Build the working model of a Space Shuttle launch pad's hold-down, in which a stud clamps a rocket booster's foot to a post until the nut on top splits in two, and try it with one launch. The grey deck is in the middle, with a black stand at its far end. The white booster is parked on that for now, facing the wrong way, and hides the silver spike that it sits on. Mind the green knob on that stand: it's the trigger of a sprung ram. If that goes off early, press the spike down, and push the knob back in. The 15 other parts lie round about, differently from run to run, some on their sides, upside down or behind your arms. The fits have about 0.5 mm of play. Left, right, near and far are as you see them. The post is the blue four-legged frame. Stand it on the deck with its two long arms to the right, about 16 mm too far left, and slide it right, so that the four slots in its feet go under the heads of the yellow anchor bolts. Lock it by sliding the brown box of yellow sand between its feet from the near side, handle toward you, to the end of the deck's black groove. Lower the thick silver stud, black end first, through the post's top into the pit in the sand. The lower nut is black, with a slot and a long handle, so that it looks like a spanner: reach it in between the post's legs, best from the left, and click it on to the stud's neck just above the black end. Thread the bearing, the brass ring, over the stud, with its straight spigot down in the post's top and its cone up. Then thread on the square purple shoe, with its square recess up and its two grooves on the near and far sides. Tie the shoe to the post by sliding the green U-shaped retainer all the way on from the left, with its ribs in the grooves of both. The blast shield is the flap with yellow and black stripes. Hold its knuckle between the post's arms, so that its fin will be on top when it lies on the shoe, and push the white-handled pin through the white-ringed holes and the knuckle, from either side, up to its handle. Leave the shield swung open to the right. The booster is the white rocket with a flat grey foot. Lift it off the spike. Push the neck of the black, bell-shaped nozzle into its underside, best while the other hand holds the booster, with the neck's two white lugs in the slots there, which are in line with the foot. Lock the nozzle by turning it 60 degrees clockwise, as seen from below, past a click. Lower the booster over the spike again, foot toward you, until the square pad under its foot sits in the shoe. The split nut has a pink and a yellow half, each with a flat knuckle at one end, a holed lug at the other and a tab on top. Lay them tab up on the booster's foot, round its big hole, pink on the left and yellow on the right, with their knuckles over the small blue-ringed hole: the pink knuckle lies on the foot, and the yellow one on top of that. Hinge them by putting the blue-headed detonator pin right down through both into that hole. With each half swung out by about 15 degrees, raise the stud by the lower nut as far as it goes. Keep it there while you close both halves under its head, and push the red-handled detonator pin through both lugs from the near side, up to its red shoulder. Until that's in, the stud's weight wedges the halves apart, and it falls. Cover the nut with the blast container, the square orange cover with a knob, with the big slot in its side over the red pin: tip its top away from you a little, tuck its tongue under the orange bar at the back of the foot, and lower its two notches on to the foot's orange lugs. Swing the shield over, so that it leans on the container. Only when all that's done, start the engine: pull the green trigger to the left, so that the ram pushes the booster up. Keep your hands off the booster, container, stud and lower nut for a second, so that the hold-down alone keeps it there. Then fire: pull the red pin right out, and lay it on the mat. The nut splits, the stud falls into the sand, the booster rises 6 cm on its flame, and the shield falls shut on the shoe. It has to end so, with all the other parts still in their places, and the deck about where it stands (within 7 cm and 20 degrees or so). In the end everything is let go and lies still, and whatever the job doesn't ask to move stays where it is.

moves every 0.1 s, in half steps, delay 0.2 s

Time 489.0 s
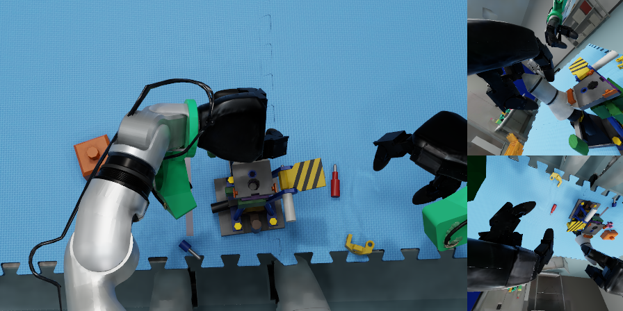C573 R554712307467593482422484561054e585679256 L506714328524578558408499539053e465675278

L502498496498502498506
L502498498498500498506
L500498498498500498506
L500498498498500500506
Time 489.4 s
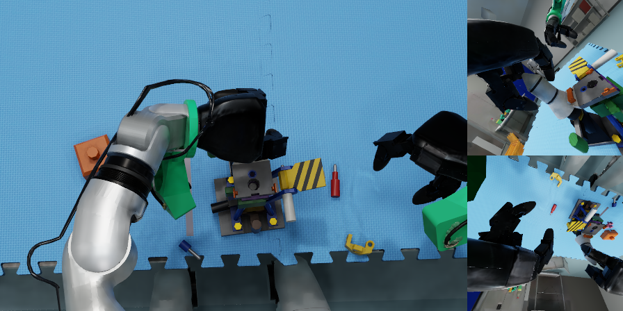C573 R554712307467593482422484561054e585679256 L506714328524578558408499539055e465675278

L500498498498500500505
L500498498498500500505
L500498498498500500505
L500498498498500500505
L493476481498500500470
L487452465498500500470
L472472452498496494478
